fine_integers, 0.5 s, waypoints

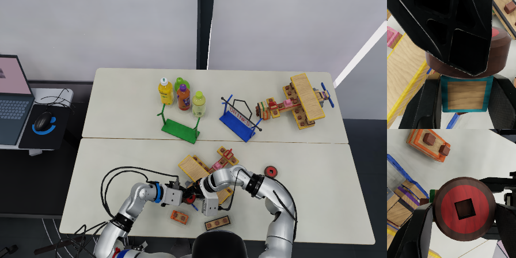R 225 76 148, -18 61 -77, -14 76 64, 52. L 234 98 124, 9 -76 -64, -94 15 -31, 31. Camera 41 49 1048, 44 2 -90, 2 -100 -2
22535,7640,14813,3002,-28272,-10106,5156,23427,9834,12355,14951,-20253,10292,3129

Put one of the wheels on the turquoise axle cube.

22422,7143,15313,3033,-28226,-10078,3718,23522,9916,12364,15099,-20218,10229,1642
